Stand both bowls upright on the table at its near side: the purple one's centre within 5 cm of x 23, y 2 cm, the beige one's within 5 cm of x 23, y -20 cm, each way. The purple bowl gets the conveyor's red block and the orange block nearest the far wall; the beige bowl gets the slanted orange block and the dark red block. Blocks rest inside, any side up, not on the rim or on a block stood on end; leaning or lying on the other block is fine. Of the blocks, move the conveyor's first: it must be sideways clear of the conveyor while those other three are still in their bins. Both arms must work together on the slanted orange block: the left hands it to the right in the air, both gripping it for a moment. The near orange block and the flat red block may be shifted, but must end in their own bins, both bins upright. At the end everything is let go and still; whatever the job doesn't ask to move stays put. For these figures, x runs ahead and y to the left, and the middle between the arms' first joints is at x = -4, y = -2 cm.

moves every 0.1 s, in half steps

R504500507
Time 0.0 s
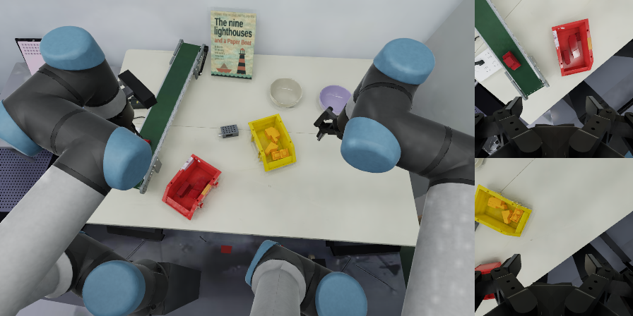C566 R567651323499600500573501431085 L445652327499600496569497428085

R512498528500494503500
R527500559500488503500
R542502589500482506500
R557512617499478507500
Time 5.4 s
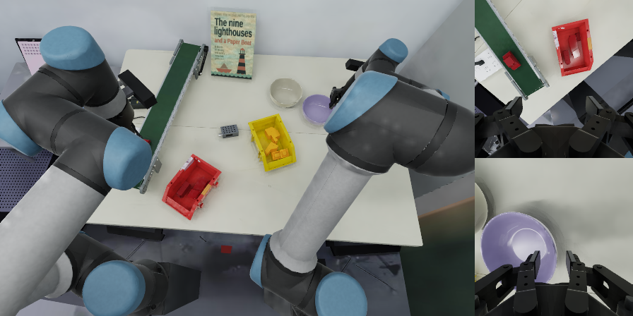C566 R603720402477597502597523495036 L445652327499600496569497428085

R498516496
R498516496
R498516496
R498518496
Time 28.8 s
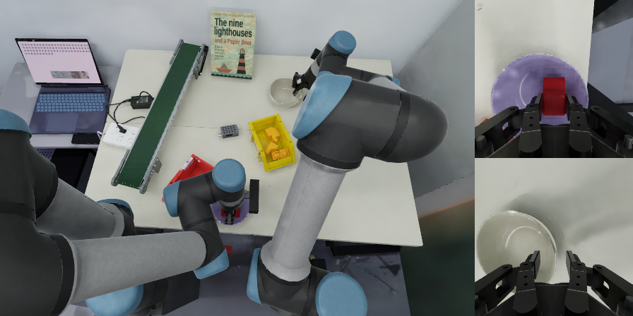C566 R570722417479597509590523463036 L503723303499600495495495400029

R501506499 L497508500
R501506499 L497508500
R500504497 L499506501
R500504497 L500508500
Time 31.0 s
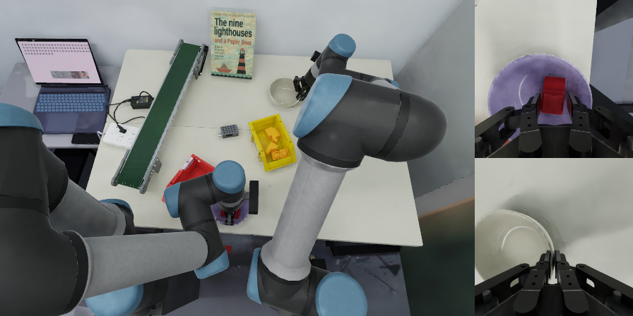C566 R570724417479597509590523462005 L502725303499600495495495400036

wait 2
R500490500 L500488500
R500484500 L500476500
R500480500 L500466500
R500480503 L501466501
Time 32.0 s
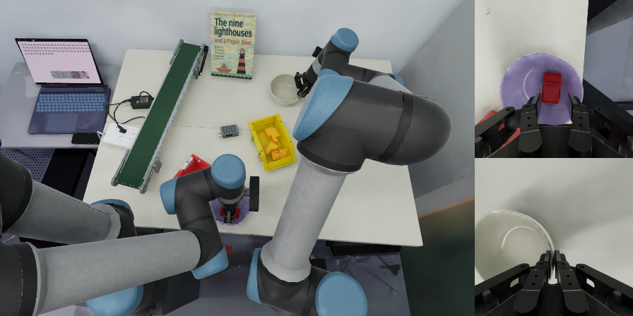C566 R570719417479597509590523462005 L502716303499600495495495400036

R500494503 L501496501
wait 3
R504494490
R516480466499496499495
R529458428499492499495
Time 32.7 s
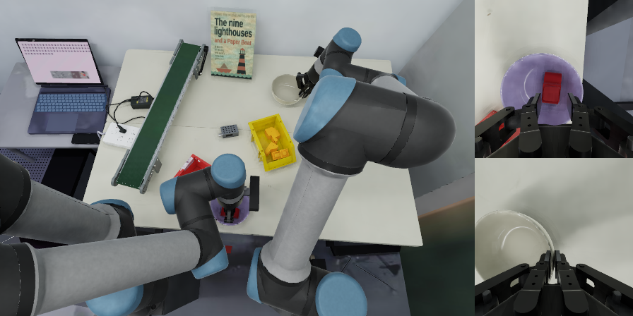C566 R572716413479597508590523463005 L502716303499600495495495400036

R542440388500488497495
R545432350500486497495
R541432319500484497495
R529440297499482499495
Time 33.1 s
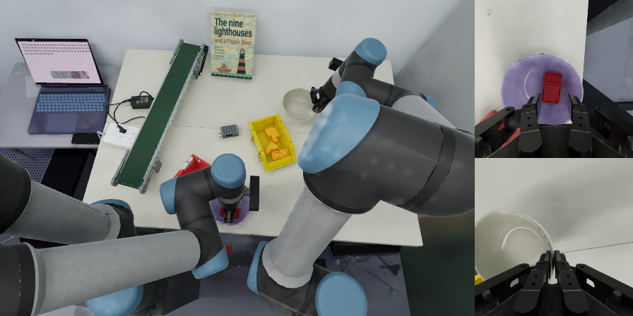C566 R579704385479598506593522472005 L502716303499600495495495400036

R515452280500480500495
R496472274500480500495
R478492276500480500495
R462512289500480500495
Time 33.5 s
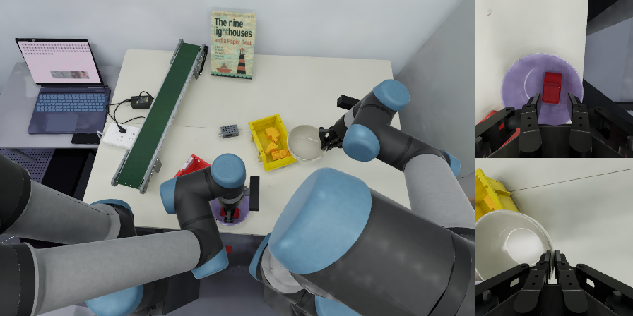C566 R578699345479598504596522484005 L502716303499600495495495400036

R453528310499482501495
R450538337499484501495
R451542368499486501495
R460538402501490501495
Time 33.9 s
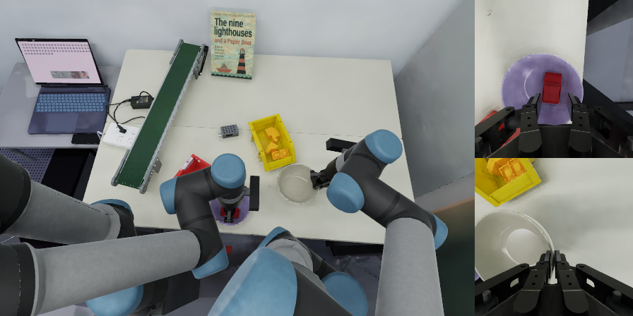C566 R569706316478597502597522493005 L502716303499600495495495400036

R473528441500494503495
R488514475
R496506493
R498502496
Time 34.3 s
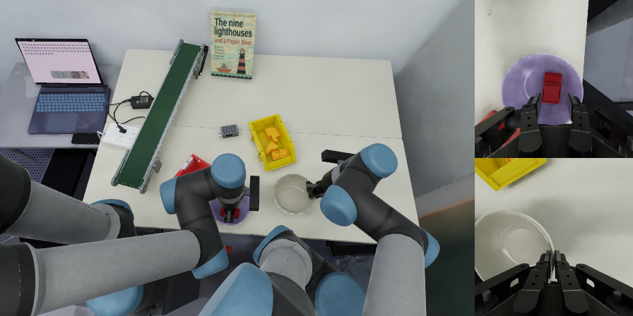C566 R567708311477597501597523495005 L502716303499600495495495400036

R498502496
R498502496
hold
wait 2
L510496507500496500500
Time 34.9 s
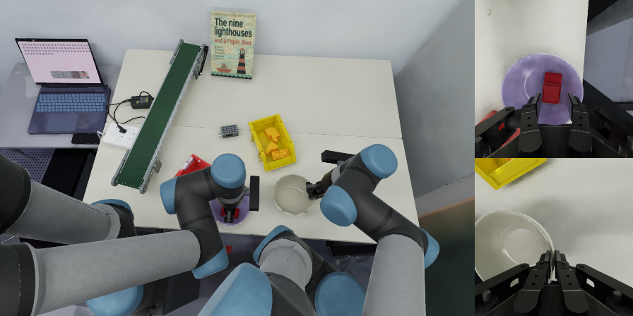C566 R566708311477597501597523495005 L502716303499600495495495400036

L535488524499482499500
L568476553494462497500
L597470586490444496500
L615468617487432493500
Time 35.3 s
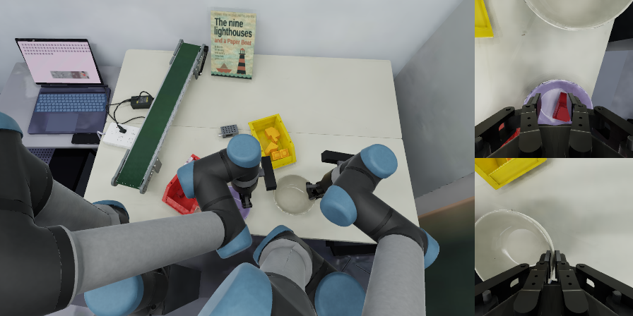C566 R566708311477597501597523495005 L516711315503600491520491402036

L620472644486424492500
L612478664484418493500
L597486677483418495500
L576494673483424495500
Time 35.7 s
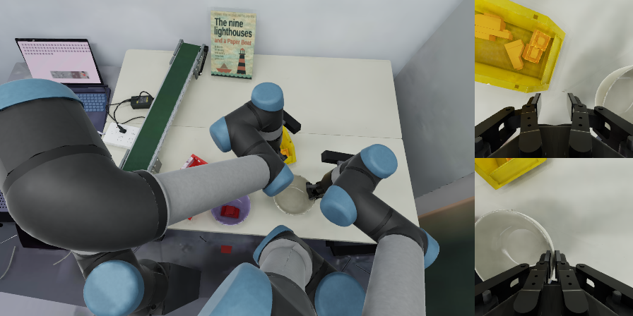C566 R566708311477597501597523495005 L536707345514598486564481426036

L554500655486436495500
L533506625487450496500
L517506579491468497500
L507506534496486499500
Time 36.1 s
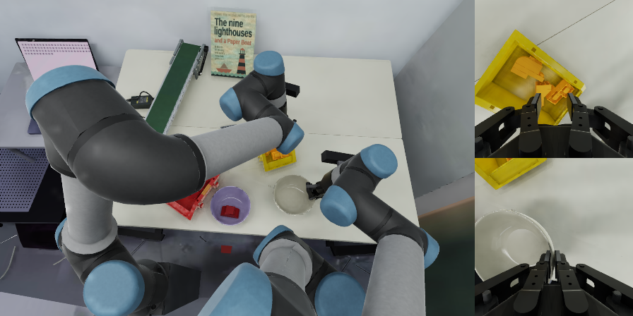C566 R566708311477597501597523495005 L542707366521597485582474449036

L500502506
hold
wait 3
R500510500 L499512499500500500508
R500520500 L499524499501500501508
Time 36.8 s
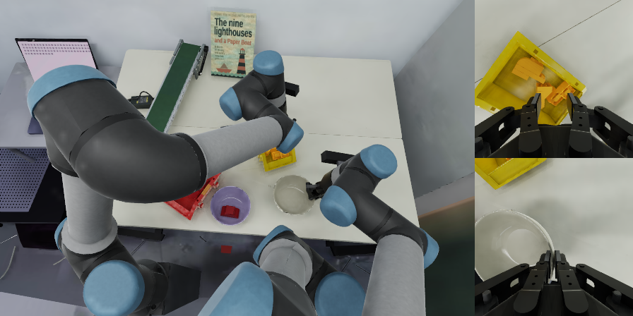C566 R566709311476597501597524495005 L542708367521597485582474449040

R500520500 L497524500501500501508
R501518501 L497526500
R501520501 L499530499
R501518501 L499528499
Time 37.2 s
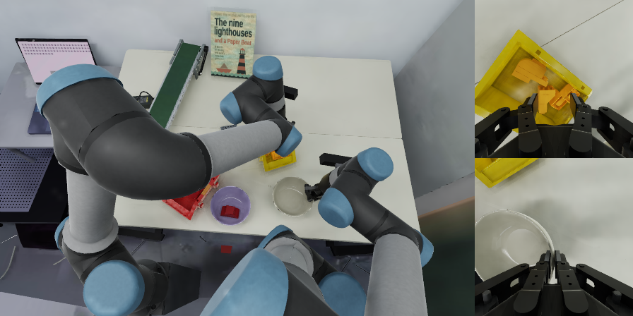C566 R566713311476597501597524495005 L542713367521597486582475449044

R500516500 L499526499
R500516503 L499526499
R500518503 L496528499
R501516501 L496524499
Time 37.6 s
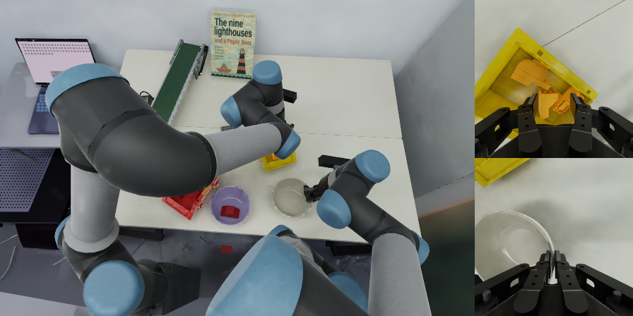C566 R566716311476597501597524495005 L542717367521597486582475449044

R500516500 L496522499
R500516500 L499524499
R500514503 L497522497
R500510503 L497520497
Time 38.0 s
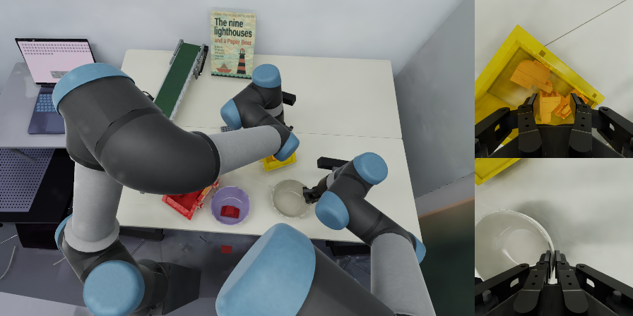C566 R566719311476597501597524495005 L542720367521597486582475449044

R500510503 L497516497
R500510500 L499516499
R500508500 L497516497
R499508501 L497516497
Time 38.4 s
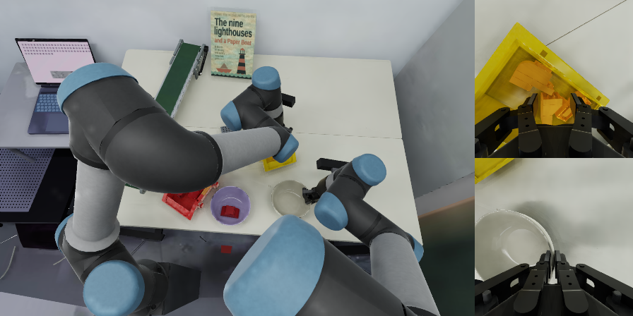C566 R566720311476597501597524495005 L542722367521597486582475449044

R500506503 L497514497
R500506503 L499510499
R500504500 L497510497
R499506501 L497510497
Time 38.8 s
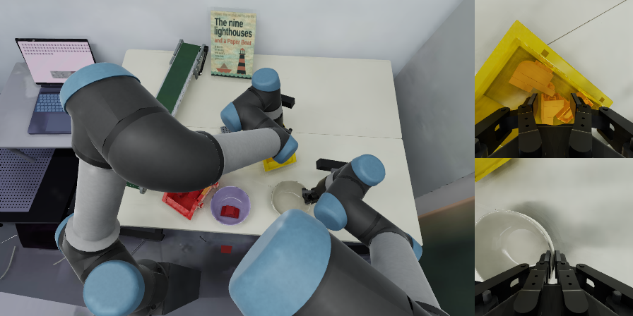C566 R566721311476597501597524495005 L542724367521597486582475449044

R499504501 L499510499
R500504503 L499510499
R501504501 L499510499
R501504501 L499508499
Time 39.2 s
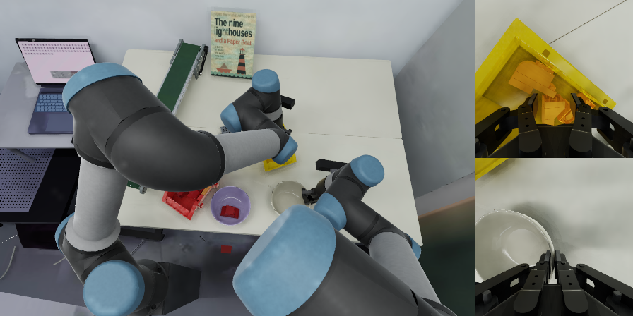C566 R566722311476597501597524495005 L542725367521597486582475449044

R501504501 L499508499
R499504501 L499508499
R499504501 L499510499
R500504503 L497510497
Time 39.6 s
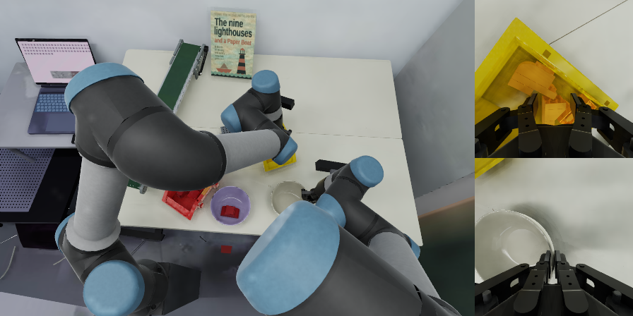C566 R566723311476597501597524495005 L542726367521597486582475449044

R501504501 L497510497
R501504501 L497508497
R499502501 L499508499
R500502503 L499506499
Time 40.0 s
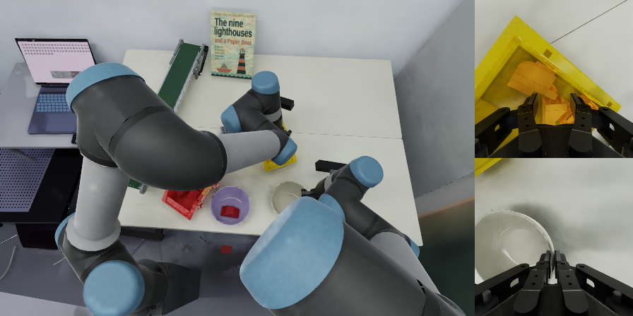C566 R566724311476597501597524495005 L542727367521597486582475449044

L499506499
hold
hold
hold
hold
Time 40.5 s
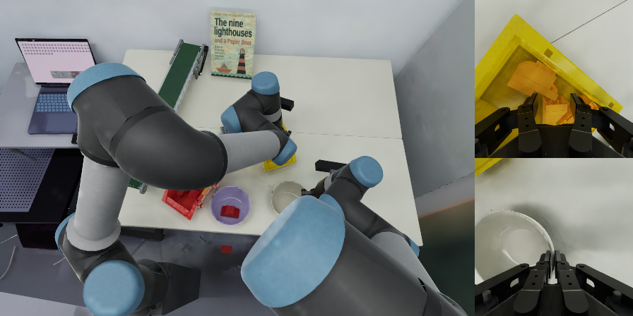C566 R567724311477597501597524495005 L542727367521597486582475449044

R500500500501500499531 L499500499500500500460
R500500500501500499531 L499500499500500500460
R500500500500500500531 L499500499500500500460
R500500500500500500518 L500500500500500500468
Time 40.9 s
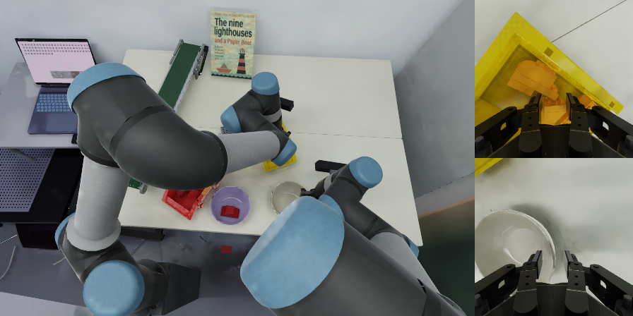C566 R566724311477597501597523495033 L542727367521597486582475449032

R500500500500500500505 L500500500500500500468
L500500500500500500468
hold
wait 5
R500488500 L500488500
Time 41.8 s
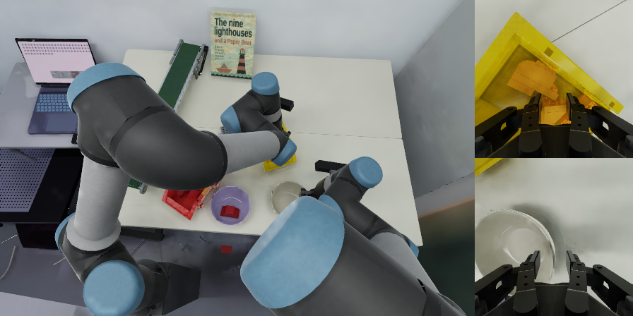C566 R566724311477597501597523495036 L542727367520597485582475449032

R500478500 L500476500
R501470501 L500466500
R501472501 L501462501
R501472501 L503460503
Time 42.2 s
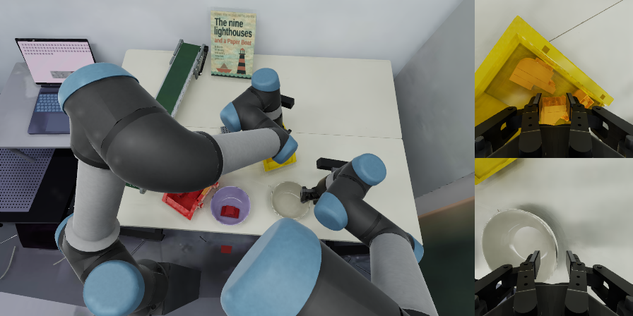C566 R566719311477597501597523495036 L541723366520597485582475449032

R500472500 L503460503
R501470501 L503460503
R501478501 L503468503
R501478501 L503466503
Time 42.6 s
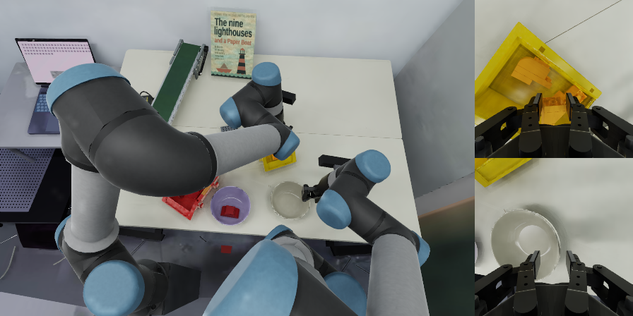C566 R566715311477597501597523495036 L541717366520597485582475449032

R500476500 L503466503
R501470501 L503458503
R501470501 L504460504
R501472501 L503458503
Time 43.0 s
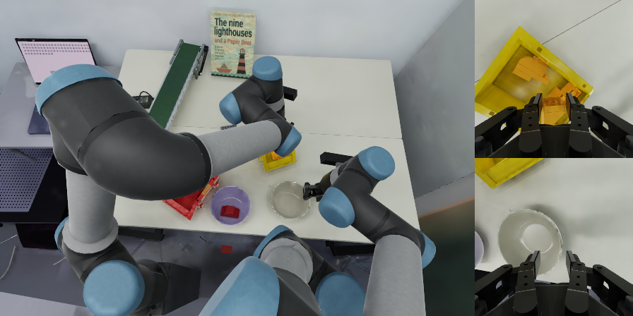C566 R566710311477597501597523495036 L541712366520597485582475449032

R501472501 L503460503
R501472501 L503458503
R501476501 L503466503
R501486501 L503478503
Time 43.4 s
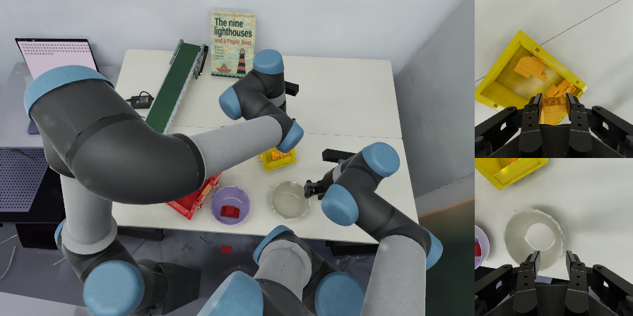C566 R566705311477597501597523495036 L541706366520597485582475449032

R500496500 L503490503
L503492503
L503492503
L501494501
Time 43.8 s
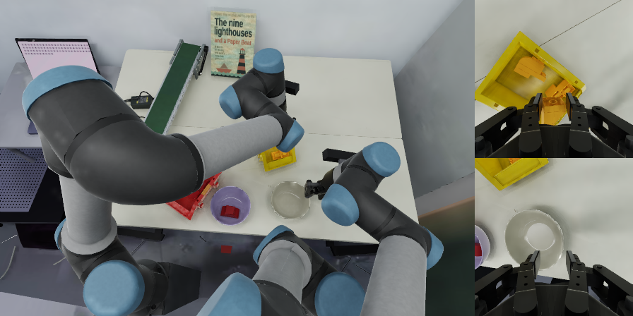C566 R566705311477597501597523495036 L542706367520597485582475449032

hold
hold
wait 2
L489476495497492494490
L457420476485470481490
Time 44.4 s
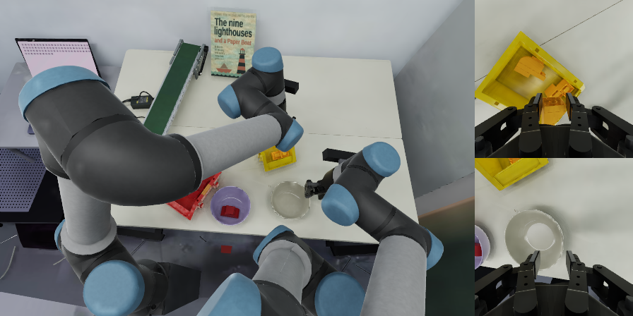C566 R566705311477597501597523495036 L540703366523596485583472452032

L415348447471444464490
L383298420456428453490
L374290403452428449490
L388320403455440455490
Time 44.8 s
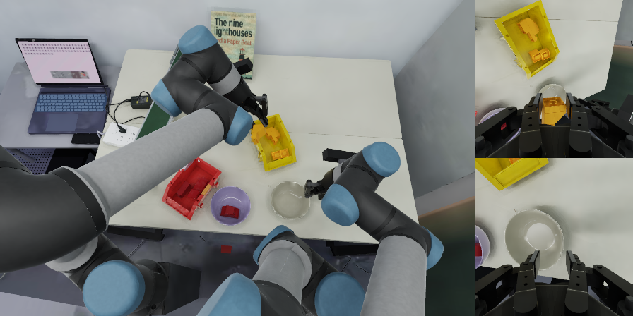C566 R566705311477597501597523495036 L521668352556580478582442499032

L423382427469460468490
L465448464485482486490
L491490492494496497490
hold
